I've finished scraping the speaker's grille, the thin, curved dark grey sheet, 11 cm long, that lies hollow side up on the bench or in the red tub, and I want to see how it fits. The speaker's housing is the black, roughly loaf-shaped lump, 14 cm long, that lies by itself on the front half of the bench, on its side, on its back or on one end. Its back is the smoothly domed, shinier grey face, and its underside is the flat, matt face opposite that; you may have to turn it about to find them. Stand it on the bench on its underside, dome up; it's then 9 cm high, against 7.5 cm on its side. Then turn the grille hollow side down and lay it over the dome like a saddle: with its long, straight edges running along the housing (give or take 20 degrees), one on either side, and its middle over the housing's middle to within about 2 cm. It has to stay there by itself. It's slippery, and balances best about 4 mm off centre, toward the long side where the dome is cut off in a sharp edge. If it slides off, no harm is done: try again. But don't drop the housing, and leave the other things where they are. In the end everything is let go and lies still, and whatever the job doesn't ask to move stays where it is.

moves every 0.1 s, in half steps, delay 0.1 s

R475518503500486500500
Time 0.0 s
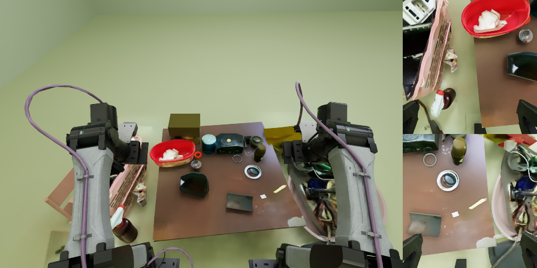C546 R581628346503588547600498498090 L443626345498588547600502499090

R451536503502474501500
R448536504503472499500
R440530508506466500500
R438526513511462500500
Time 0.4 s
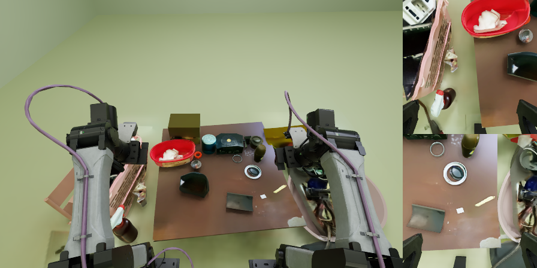C546 R576635346498590545600498508090 L443626345498588547600502499090

R443524511510466502500
R437528511510464502500
R433530515512462503500
R439524511510466502500
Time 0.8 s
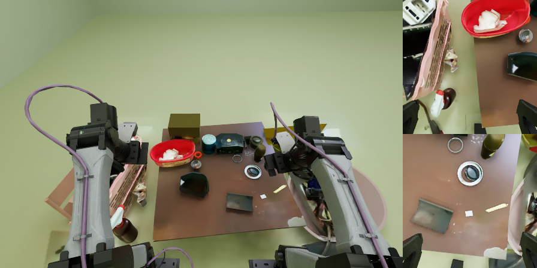C546 R565642347489589544596498527090 L443626345498588547600502499090

R438526513509464504500
R433528515512462503500
R439526511509466504500
R434528512509464504500
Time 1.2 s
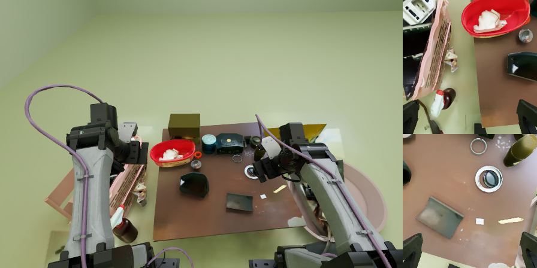C546 R556649347481589542590498544090 L443626345498588547600502499090

R433528515509462504500
R438528513507466503500
R434536512507462505500
R430538512507460505500
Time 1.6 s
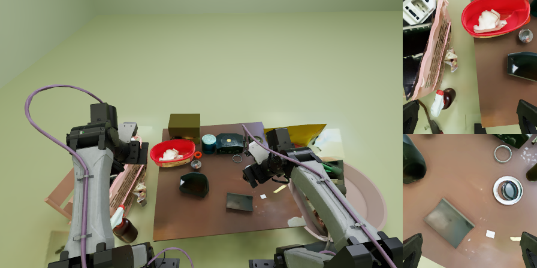C546 R548655348474588541582497558090 L443626345498588547600502499090

R437532511507464505500
R431534510507462505500
R428536511507460505500
R435532510507466505500
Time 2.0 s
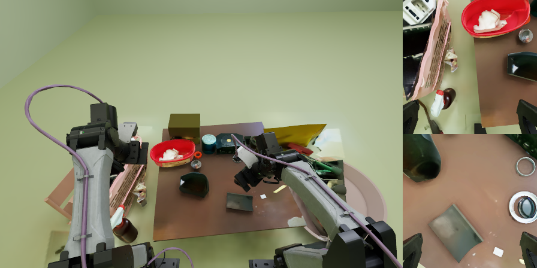C546 R540661349468587537572497570090 L443626345498588547600502499090

R433538509505464504500
R429538509507460505500
R436532508507464505500
R435536505504462506500
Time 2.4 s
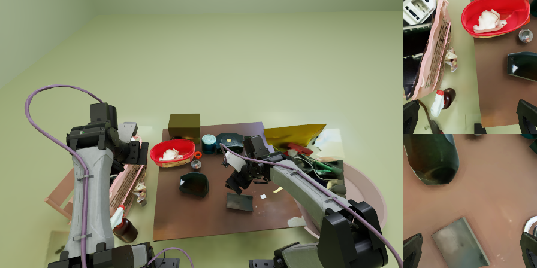C546 R529669350461587531556496583090 L443626345498588547600502499090

R437532506504464506500
R435532505504464506500
R451520503504474506500
R457512504506478507500
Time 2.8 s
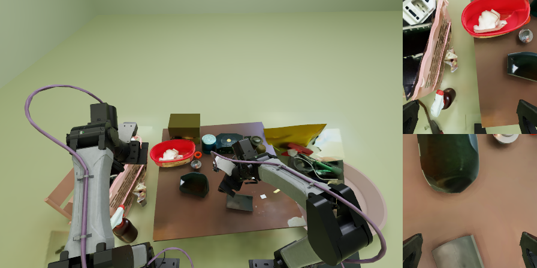C546 R522675350457587525545496589090 L443626345498588547600502499090

R462508504504480506500
R461514499502480505500
R466514499500480504500
R470508500500482504500
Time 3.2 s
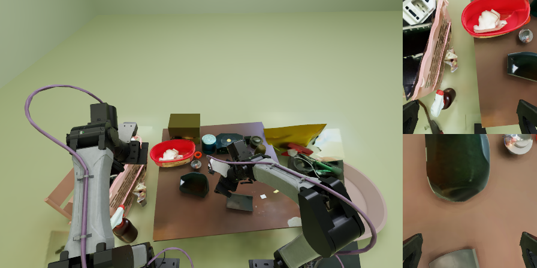C546 R518678351455586523536494593090 L443626345498588547600502499090

R471506501500484504500
R470502500502486505500
R468498504502486505500
R470496505501486507500
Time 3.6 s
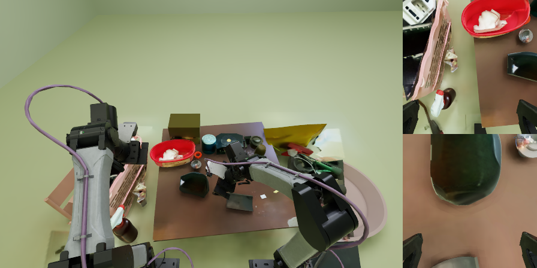C546 R516680351454586521532494595090 L443626345498588547600502499090

R476496505501488507500
R481490505501492507500
R481486503501494507500
R484488502500494504500
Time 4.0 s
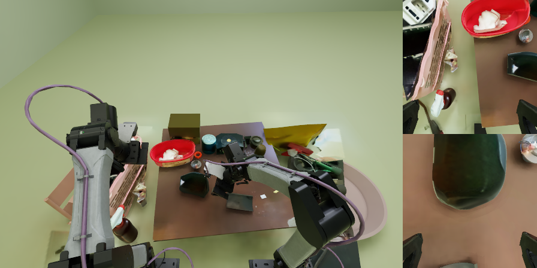C546 R514681351453586520529494595090 L443626345498588547600502499090

R484488502500494504500
R484488502500494504500
R487490501500496504500
R493496497
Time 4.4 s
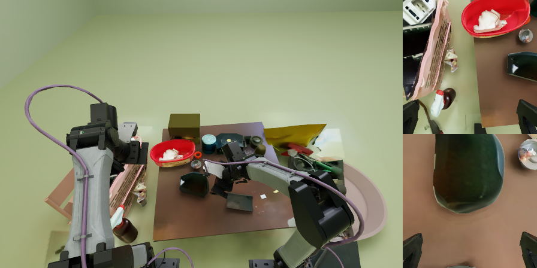C546 R513680352451585520528493596090 L443626345498588547600502499090

R497500497
hold
hold
hold
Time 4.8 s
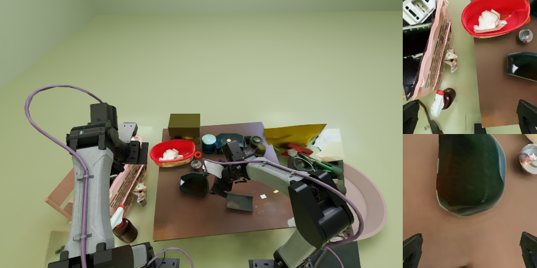C546 R512680351451585519527494596090 L443626345498588547600502499090

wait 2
R486518503
R469534507502500501500
R463544511
R467544517504504502500
R486530518504508502500
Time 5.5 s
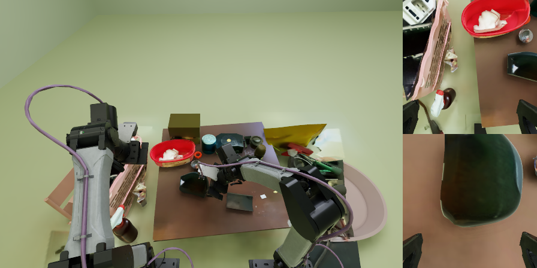C546 R506685351450585516524495597090 L443626345498588547600502499090

R490530518504508502500
R493530517504508500500
R492534514503508499500
R496528509503506499500
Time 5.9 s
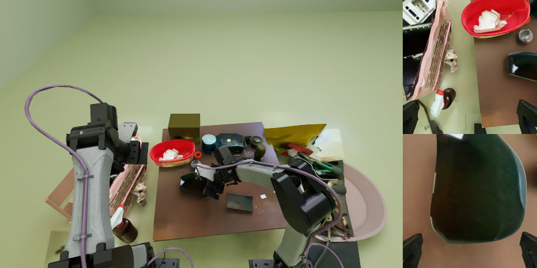C546 R504689353449584517524495597090 L443626345498588547600502499090

R499524508503506497500
R500524506502506496500
R500528504502506496500
R500530504501506498500
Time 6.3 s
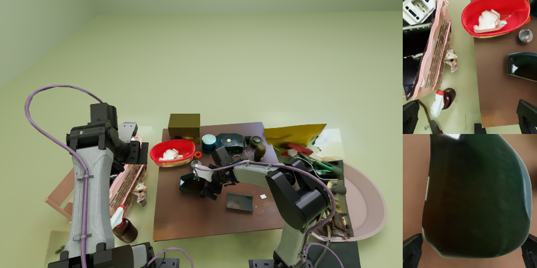C546 R502691354449584518525494597090 L443626345498588547600502499090

R500528506501506498500
R500526504501506498500
R504520502499506497500
R506514502502506496500
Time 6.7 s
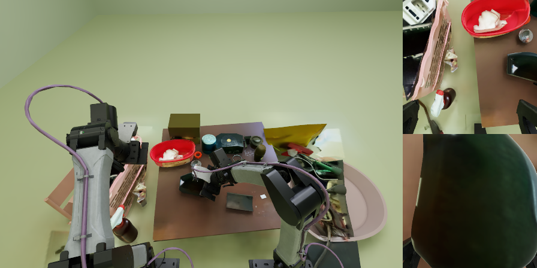C546 R501693354448584518525494597090 L443626345498588547600502499090

R508512501502506496500
R508512501502506496500
R508512501501506498500
R509512499499506497500
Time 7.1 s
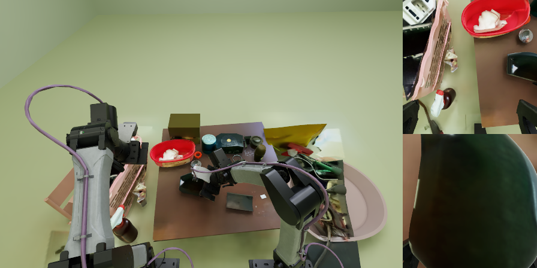C546 R501693355449584519526494596090 L443626345498588547600502499090

R507510499
R504506500
R504502500
R503502499
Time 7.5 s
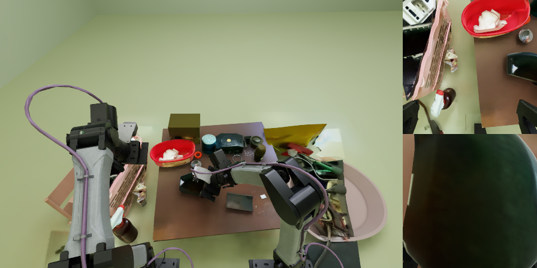C546 R502694355450584520528494596090 L443626345498588547600502499090

hold
hold
hold
R500500500500500500480 L523514503499514493500
R500500500500500500480 L547528507495528485500
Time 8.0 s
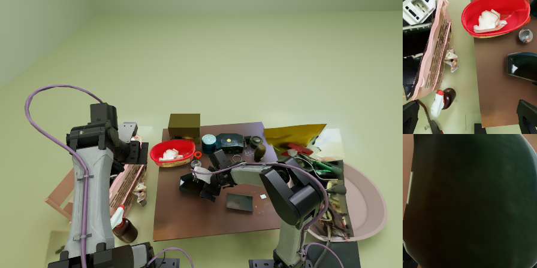C546 R502695355450584520528494596085 L443627345499588547600502499090

R500500500500500500485 L567540511494540478500
R500500500500500500485 L580542516496548474500
R500500500500500500486 L584542518498550473500
L586540518498552473500
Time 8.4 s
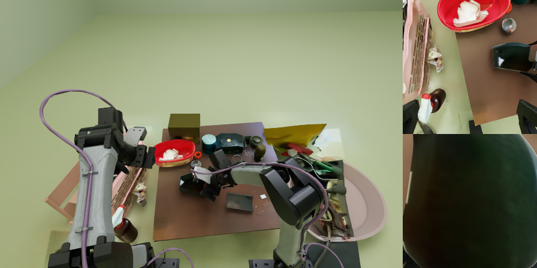C546 R502695355450584520528494596085 L452634346516590540598491481090

R503476499504498500490 L586536518499552471500
R507454499508496501490 L587534519499552471500
R514442497517492501490 L587536515500552470500
R520432500528486501490 L588536513500554470500
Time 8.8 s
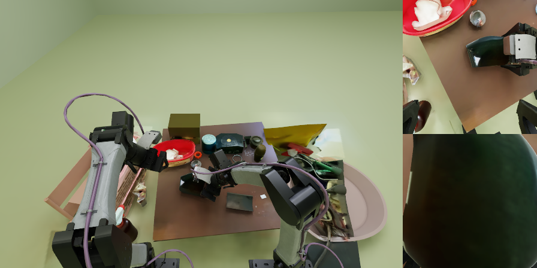C546 R503694353452585519527493596085 L463642348535588531589478460090

R520432504542480504490 L589534511500552470500
R519434512551476508490 L588534513500552470500
R520440519559476509490 L589534511499552467500
R516436528564474512490 L586534508499552467500
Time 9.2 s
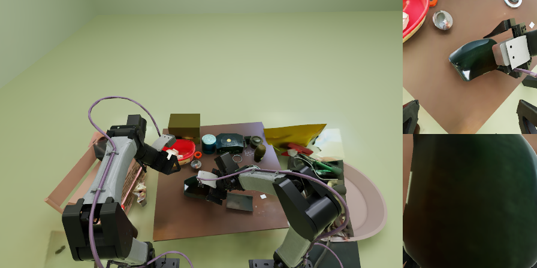C546 R508691349452584524519483597085 L473648350550585519576468443090

R511428537568472513490 L586534506499552467500
R508422542572472515490 L587532504499552467500
R506418542574470516490 L585530503498552464500
R504418536572470515490 L585526505498550464500
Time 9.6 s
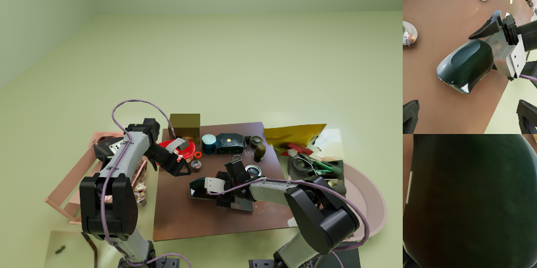C546 R516690349448577538508460591085 L486658352564577499553456428090

R492422534558474516490 L561504504502536470500
R487420531556474517490 L557496504503532471500
R488420530554476516490 L553492503503530473500
R492424525552476515490 L553498503500530474500
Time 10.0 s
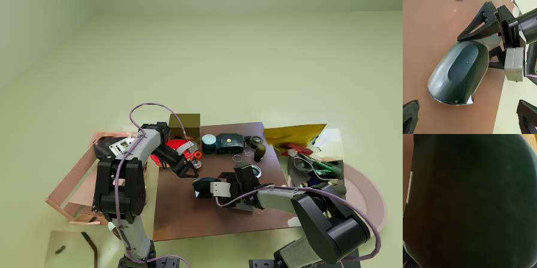C546 R519688350444569546500445583085 L494662354570571488535452419090

R487426525546480515490 L544498494496524479500
R489426526548478516490 L528490490494514482500
R493424523551476517490 L517480490495508487500
R496424520552476515490 L515478491496504488500
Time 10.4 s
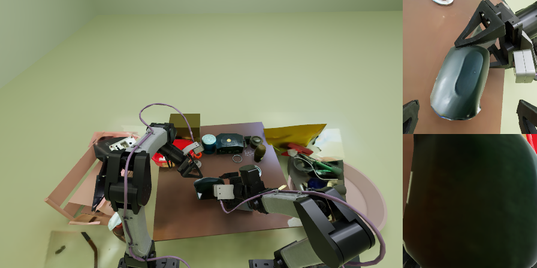C546 R521687350441564549496436577085 L498664355571568482526451417090

R490426520546480515490 L513480490494504489500
R485424520544480514490 L513482490493502491500
R489424521546480515490 L513484490493502491500
R494426519547480513490 L510486491494502493500
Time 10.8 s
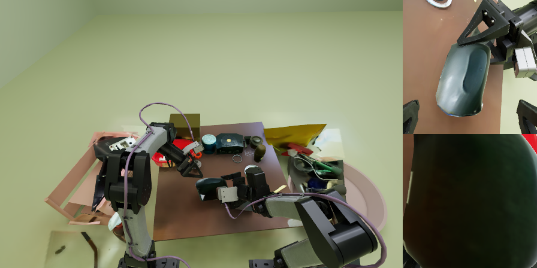C546 R523686350437556553492427568085 L498663354573566481524450417090

R498428516547480513490 L508492492496502494500
R491430516543482511490 L504496495
R487432516536484513490
R482436516530486510490
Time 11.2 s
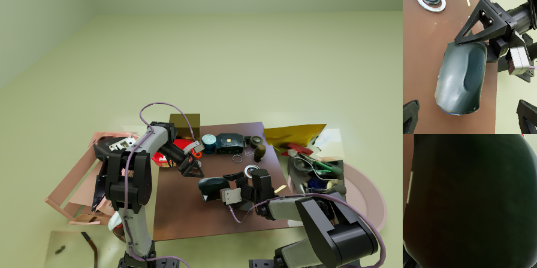C546 R525684350434551555490421561085 L500662353575563480522448417090

R482440516526488511490
R485444515524490510490
R485446515521492511490
R488450514520494508490
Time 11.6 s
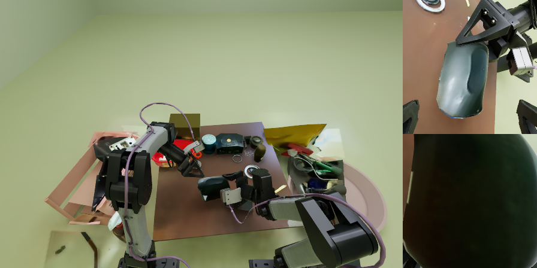C546 R524682351431547555490418557085 L500662353575563479522448417090

R490460513515496506490
R495474511509498504490
R499486508
R500492506
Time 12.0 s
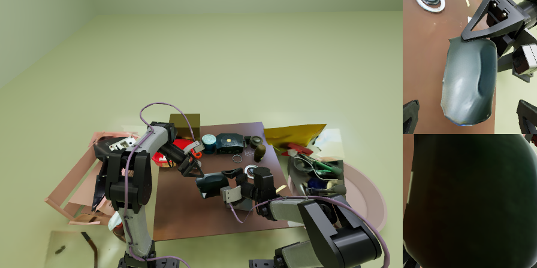C546 R523677352428542556491415552085 L500662353575563479522448417090

R500496504
hold
hold
hold
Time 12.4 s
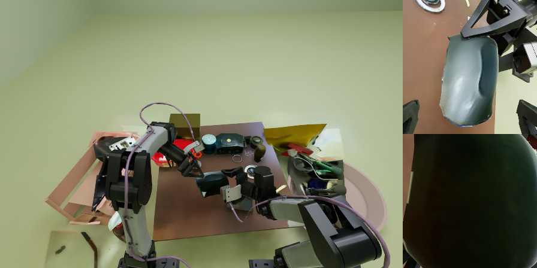C546 R522676352428541557491414551085 L500662353575563479522448417090

hold
R502504501
R502504501
R502504501
R502506501
R503506499
R501506498 L518516492493504495500
R500506500 L537532483487506490500
R502504501 L550542478487506490500
R500504500 L552540478490502492500
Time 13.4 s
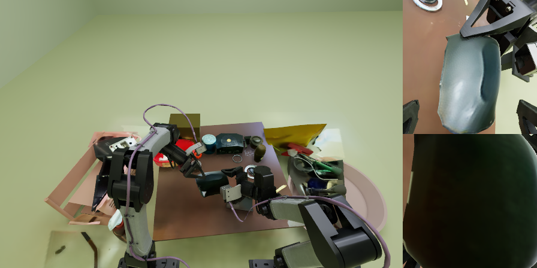C546 R522676352428541557491414550085 L504666351575561474518445419090

L545526486496498494500
L531510498499496493500
L525506502500494494500
L522504500500494494500
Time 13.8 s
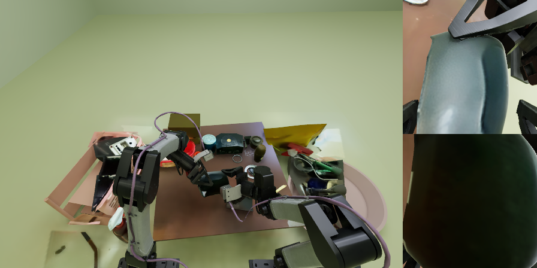C546 R523676353429541557491414551085 L509671349575561473516444419090

L522506494498496495500
L522502494498496495500
L520498498500496496500
L519498497500496496500
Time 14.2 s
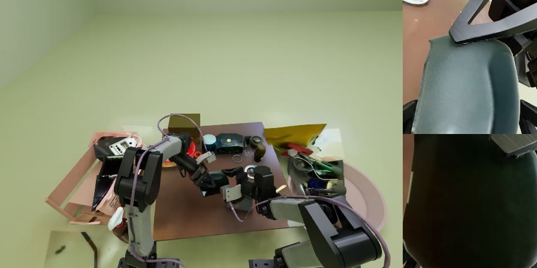C546 R523677353429541557491414551085 L512673348575560473517443419090

L519498495500496496500
L515496495500496496500
L510492496500498496500
L506486500500498494500
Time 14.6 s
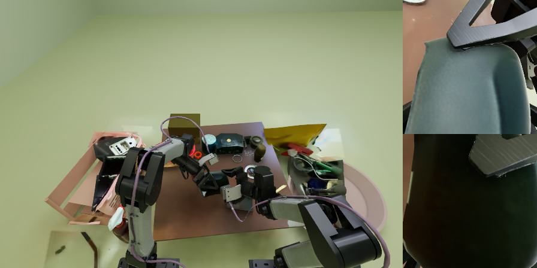C546 R523677353429541557491414551085 L514675348575561473517443420090

L504486500500498494500
L504486500500498494500
L504486500
L503488497
